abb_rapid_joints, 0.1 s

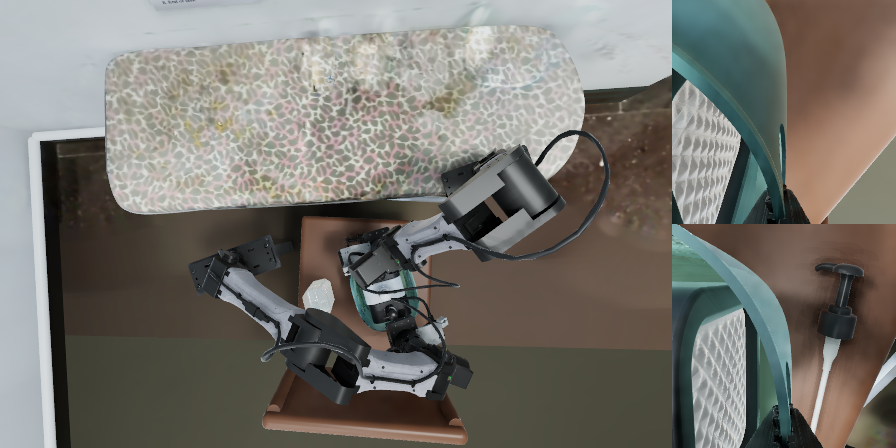R joints 108 110 42 -8 1 21, -89 -9 -62, -4 24 -97, 100 -6 -6, 3. L joints -132 147 110 -65 1 -40, -286 4 -63, 13 18 -98, -99 7 -12, 3. Camera -6 0 849, 2 6 -100, -34 -94 -6
T_ROB_R: MoveAbsJ [107.9,109.7,41.5,-7.5,1.3,20.6], vmax, fine, tool0;
T_ROB_R: g_MoveTo 3.0;
T_ROB_L: MoveAbsJ [-132.3,147.0,109.6,-65.1,1.5,-39.6], vmax, fine, tool0;
T_ROB_L: g_MoveTo 2.6;

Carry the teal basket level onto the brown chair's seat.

T_ROB_R: MoveAbsJ [110.0,121.6,39.7,9.3,0.4,21.1], vmax, fine, tool0;
T_ROB_R: g_MoveTo 0.0;
T_ROB_L: MoveAbsJ [-132.8,156.5,115.6,-59.5,1.8,-42.2], vmax, fine, tool0;
T_ROB_L: g_MoveTo 0.0;
